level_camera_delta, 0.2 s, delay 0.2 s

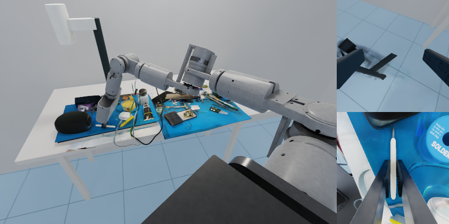R -298 511 560, -38 93 4, 9 0 100, 8. L -654 781 43, -51 67 54, 72 -2 69, 94. Base. Head -43 38. Camera 551, 0 61 79, 100 0 0

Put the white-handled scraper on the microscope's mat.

R502497501500500499515 L500500500500500500500 B500500500 E501500
